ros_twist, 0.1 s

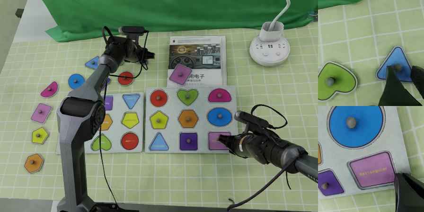R 228 -130 22, 25 17 -95, -29 -93 -24, 5. L 568 200 27, 45 -6 -89, -13 -99 0, 31. Camera 1 -5 837, 41 13 -90, 6 -99 -12

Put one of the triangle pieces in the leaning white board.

right_twist: {linear: {x: 0.000, y: 0.000, z: 0.000}, angular: {x: 0.00, y: 0.00, z: -0.05}}
right_gripper: {position: 0.004}
left_twist: {linear: {x: -0.003, y: -0.001, z: 0.002}, angular: {x: -0.02, y: 0.00, z: 0.03}}
left_gripper: {position: 0.032}
